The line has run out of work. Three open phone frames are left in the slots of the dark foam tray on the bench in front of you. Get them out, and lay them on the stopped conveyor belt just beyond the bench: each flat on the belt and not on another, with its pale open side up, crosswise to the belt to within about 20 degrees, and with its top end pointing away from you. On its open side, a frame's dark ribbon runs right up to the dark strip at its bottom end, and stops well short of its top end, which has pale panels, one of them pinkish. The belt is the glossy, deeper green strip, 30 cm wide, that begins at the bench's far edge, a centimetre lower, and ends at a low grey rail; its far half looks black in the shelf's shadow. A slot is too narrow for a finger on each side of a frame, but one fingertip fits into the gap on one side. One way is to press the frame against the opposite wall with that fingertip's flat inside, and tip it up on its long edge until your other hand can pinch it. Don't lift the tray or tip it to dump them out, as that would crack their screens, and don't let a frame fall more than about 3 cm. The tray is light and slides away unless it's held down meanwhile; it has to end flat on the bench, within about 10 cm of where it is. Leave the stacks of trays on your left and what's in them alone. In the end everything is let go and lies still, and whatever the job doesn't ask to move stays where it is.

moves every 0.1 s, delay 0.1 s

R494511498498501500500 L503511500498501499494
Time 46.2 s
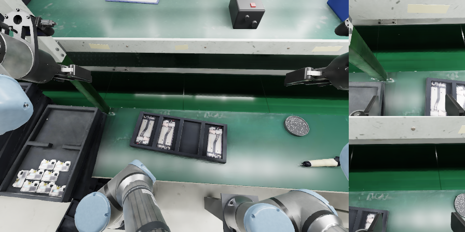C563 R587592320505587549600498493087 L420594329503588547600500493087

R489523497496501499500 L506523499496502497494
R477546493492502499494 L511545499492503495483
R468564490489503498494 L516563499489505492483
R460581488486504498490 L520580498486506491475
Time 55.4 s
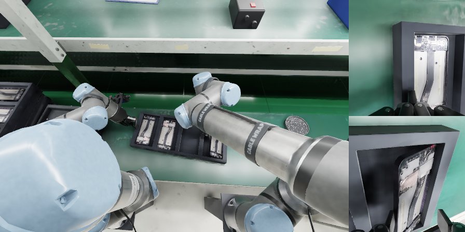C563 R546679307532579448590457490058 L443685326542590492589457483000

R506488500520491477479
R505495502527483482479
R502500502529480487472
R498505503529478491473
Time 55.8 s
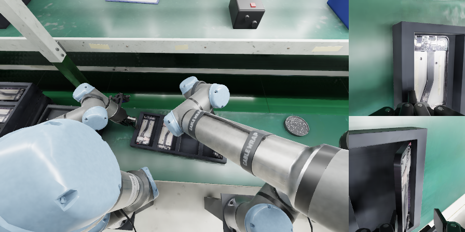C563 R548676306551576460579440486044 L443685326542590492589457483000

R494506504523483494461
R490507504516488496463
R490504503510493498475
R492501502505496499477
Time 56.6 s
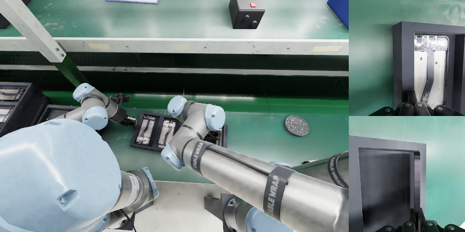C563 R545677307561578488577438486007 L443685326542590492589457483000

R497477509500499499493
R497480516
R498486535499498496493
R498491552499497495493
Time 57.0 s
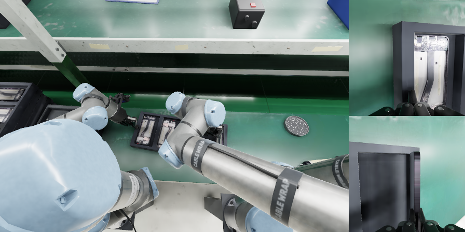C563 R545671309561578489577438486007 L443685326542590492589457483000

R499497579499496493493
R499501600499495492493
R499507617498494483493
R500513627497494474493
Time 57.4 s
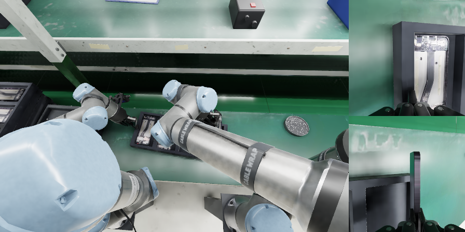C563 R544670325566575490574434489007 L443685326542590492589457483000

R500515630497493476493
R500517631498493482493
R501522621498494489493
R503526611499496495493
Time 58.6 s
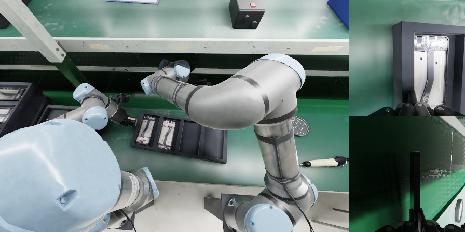C563 R545686384581558494558419496007 L443685326542590492589457483000

R499505502
R499503501
R499502501
R499502501
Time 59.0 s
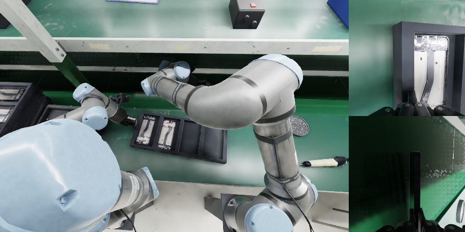C563 R545687384581558494558419496007 L443685326542590492589457483000

R499502501
hold
hold
hold
hold
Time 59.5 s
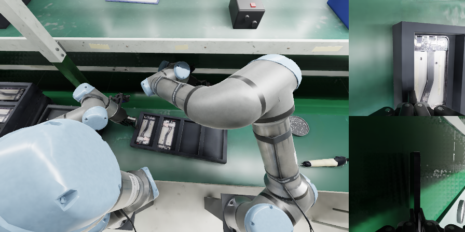C563 R545688384581558494558419496007 L443685326542590492589457483000

hold
R500499500500500500540
R500499500500500500540
R499499500500500500540
R499499500500500500540
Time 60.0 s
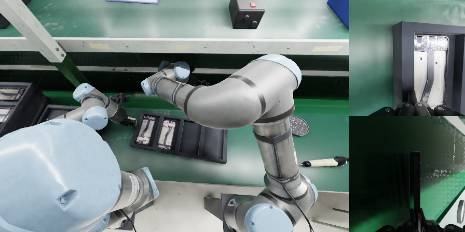C563 R545688384581558494558419496013 L443685326542590492589457483000

R498499500500500500540
R497500500500500500533
R494500500500500501522
R492500500500500501522
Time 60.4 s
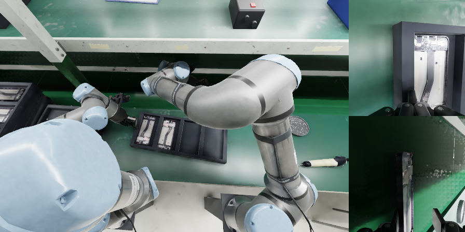C563 R544688384581558494558419496052 L443685326542590492589457483000

R489499500500500500511
R487497500
R486489500
R486482500
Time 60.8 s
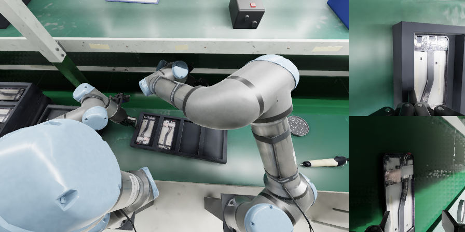C563 R542687385581558494558419496068 L443685326542590492589457483000

R484475493500501501500
R481469486500501503500
R468468465501502507495
R455471446501503511495
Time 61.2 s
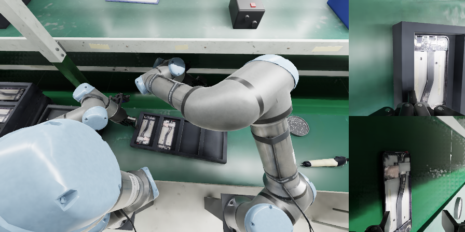C563 R538682383581559494559419496068 L443685326542590492589457483000

R442479426502504517491
R432486413502504523491
R425492404503505530493
R421497400504505536494
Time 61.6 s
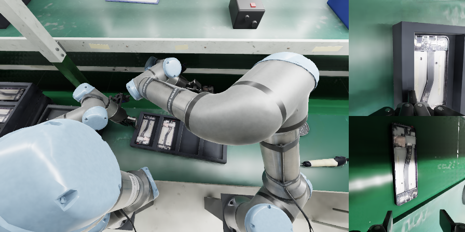C563 R525676368573568493568427493062 L443685326542590492589457483000

R420500399505505541500
R420501399506504546500
R424504405507504549500
R428506410508504552500
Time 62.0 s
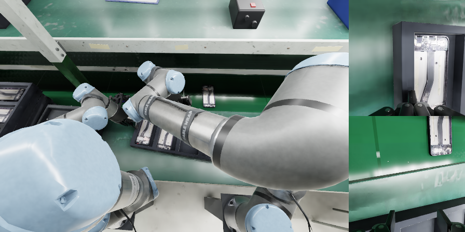C563 R506676344547588493587453487057 L443685326542590492589457483000

R438511424508503550500
R447514436508502548500
R461515452506502539500
R471515464505501532500
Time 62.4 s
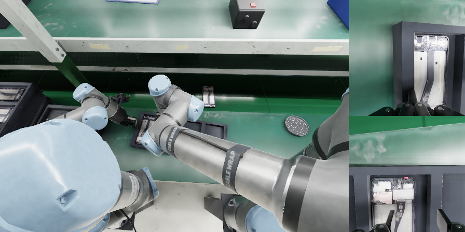C563 R491679325507600499598493483057 L443685326542590492589457483000

R482511477503501521500
R490507486502500513500
R495503492501500507500
R498501496501500503500
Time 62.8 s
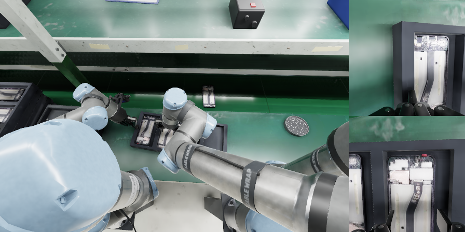C563 R485682318486599502597514482057 L443685326542590492589457483000

R499500498
hold
hold
hold
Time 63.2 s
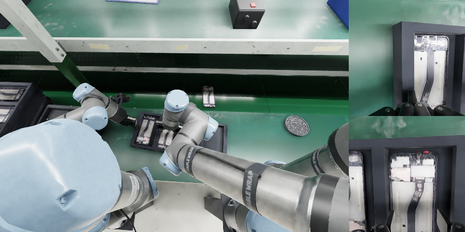C563 R485682318484599503597516482057 L443685326542590492589457483000

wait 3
R502506500
R504511500
R504517500
R504522500
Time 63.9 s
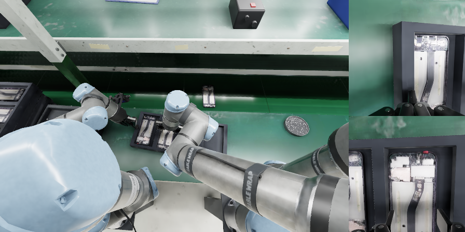C563 R485683318484599503597516482057 L443685326542590492589457483000

R502521500
R501519500
R500515500
R499511501
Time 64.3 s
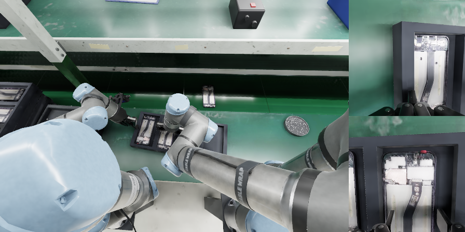C563 R486687318484599503597516482057 L443685326542590492589457483000

R498508501
R496505501
R496503501
R495502501
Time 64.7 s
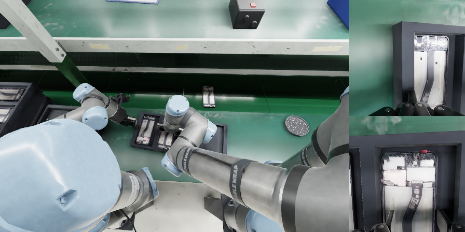C563 R485689318484599503597516482057 L443685326542590492589457483000

R496501501
R497501500
R498501500
hold
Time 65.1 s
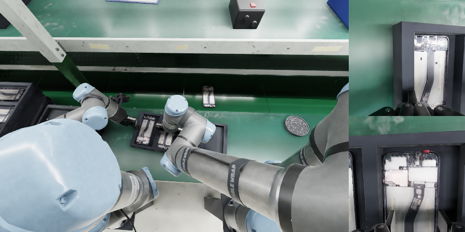C563 R484690318484599503597516482058 L443685326542590492589457483000

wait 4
R499499499502493500500
R498497497505487500500
R498494496514484499500
R498491496522485499500
R498488498529489500500
R497485499533494501500
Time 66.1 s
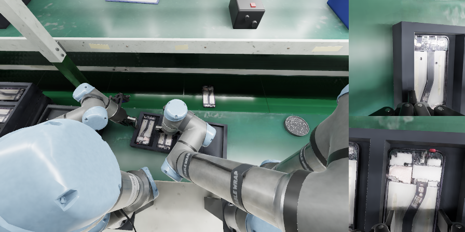C563 R484689317485598511599516494058 L443685326542590492589457483000

R496482502534501506500
R495479503533508511500
R496475505526514521500
R497472505519518529500
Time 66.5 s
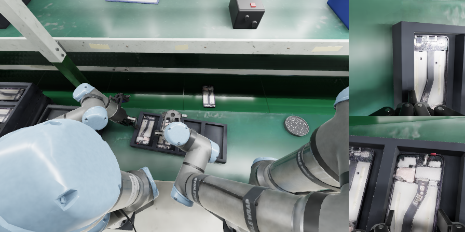C563 R484686317482591537598519500058 L443685326542591492589458483000

R497471505513519537500
R498472504508519543500
R499478502503512544484
R500483500500505543484
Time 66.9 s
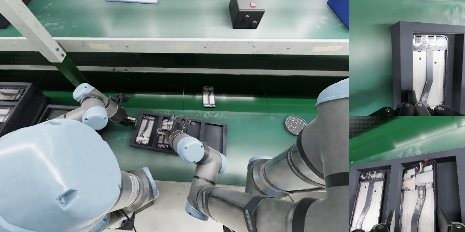C563 R483680319465578552588546490058 L443685326542591492589458483000

R502493498497499534466
R504500497496495526466
R507505497497495516460
R510508497498496509460
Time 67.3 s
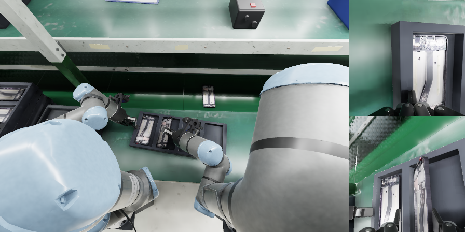C563 R483678319444565552570570487035 L443685326542591492589458483000

R509505498499498505472
R508502498499499502476
R507494499499500501490
R507487499500500500493
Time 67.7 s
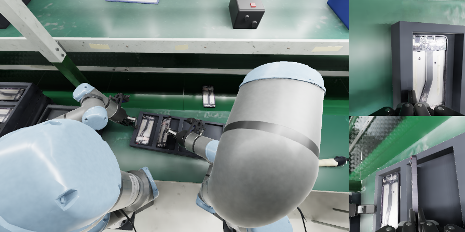C563 R485679318439562549566574488006 L443685326542591492589458483000

R505481500500500500493
R504476501500500500493
R501478508500499501493
R498480514500499502493
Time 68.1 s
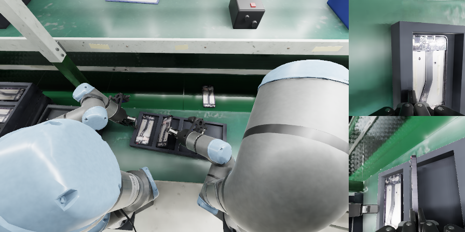C563 R486675318439562549566574488006 L443685326542591492589458483000

R493486532501498504493
R489491548501497506493
R483496574501496507493
R478501594501495507493
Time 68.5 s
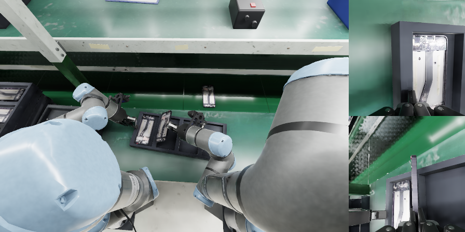C563 R484671324437560548564576489006 L443685326542591492589458483000

R475504610501494507493
R474505620501493506493
R474507623501493504493
R474509624501493503493
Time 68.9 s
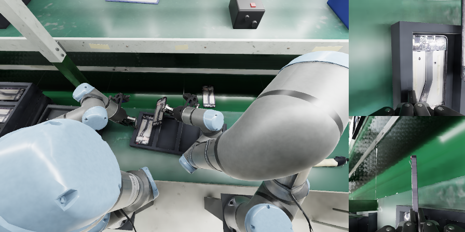C563 R477672349431556546560580492006 L443685326542591492589458483000

R483515614501495502493
R491521604500496501493
R498529584
R502535566
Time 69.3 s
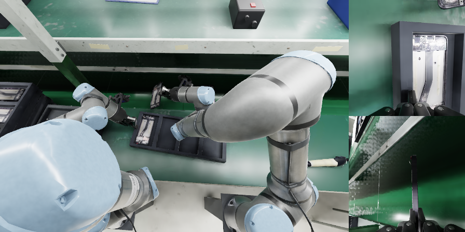C563 R472675376428555543559581495006 L443685326542591492589458483000

R503534544
R502531526
R502524514
R501519507
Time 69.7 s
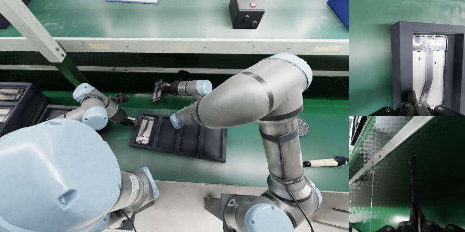C563 R472683389428555542559581496006 L443685326542591492589458483000

R501512503
R501508501
R501504501
R501502500
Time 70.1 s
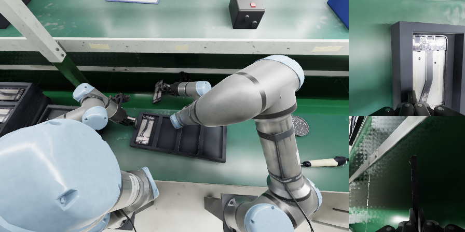C563 R472686390428555542559581496006 L443685326542591492589458483000

hold
hold
hold
R501500500500500500540
R501500500500500500540
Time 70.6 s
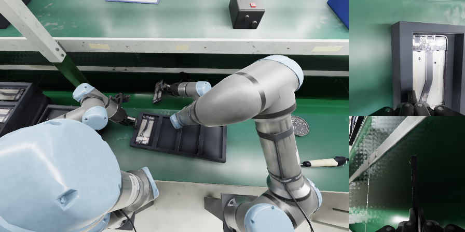C563 R472687390428555542559581496006 L443685326542591492589458483000

R501500500500500500540
R502500500500500500540
R503500500500500500540
R504500500500500500533
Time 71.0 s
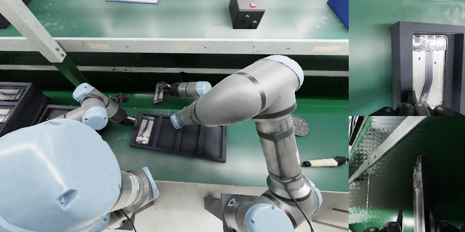C563 R473687390428555542559581496041 L443685326542591492589458483000

R506500500500500500522
R508499499500500500522
R511497499500500500511
R513495499
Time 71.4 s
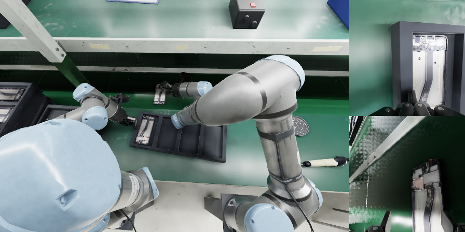C563 R474687390428555542559581496068 L443685326542591492589458483000

R513486499 L500494499
R513479500 L500488499
R518472490500500499493 L502488499506514501514
R524467481500500499493 L503488500513529502500
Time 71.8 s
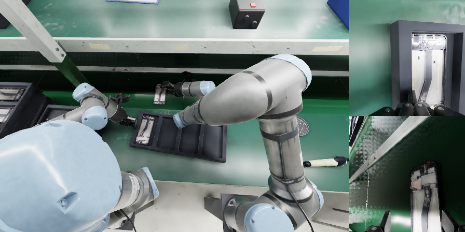C563 R477685390428555542559581496068 L443685326542590492589457483000

R541469459499500497474 L506490499521549505511
R557472440498500496474 L509491499527565507511
R572479423497500494460 L512492498530576509509
R581484412496499493461 L514493497530583511505
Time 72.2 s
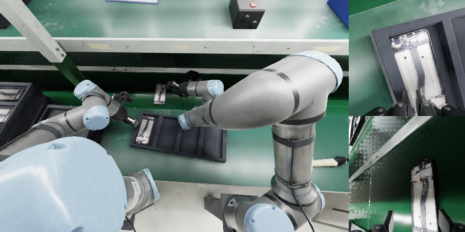C563 R486678382429557541560579495054 L445682325536593492578465448013

R587490405495498491460 L515494497528587513515
R590494402494498490461 L515495497525590514516
R591497400492497488473 L515496497522591515518
R591499399490496487478 L516498497518592516516
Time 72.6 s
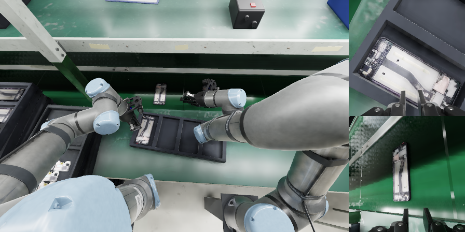C563 R507675360433563538566575493016 L448681325521598495525489404022

R591501398489495486490 L516500497514593517519
R592502398487495485500 L516501498511593517517
R590505399486494483500 L516503498506593518518
R589507400484494482500 L516504498503593519516
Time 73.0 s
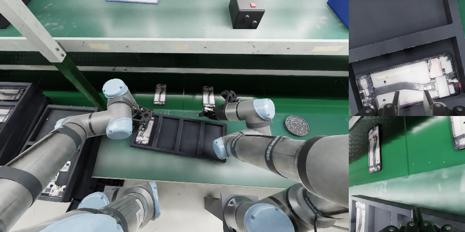C563 R529675336440574530575566489001 L452681324505600498451501413039

R579513410483494481500 L514505498499593517514
R571519419483494481500 L512505498496593516512
R555521437485495484500 L509504498494578513508
R541521452488496487500 L506503499494564510506
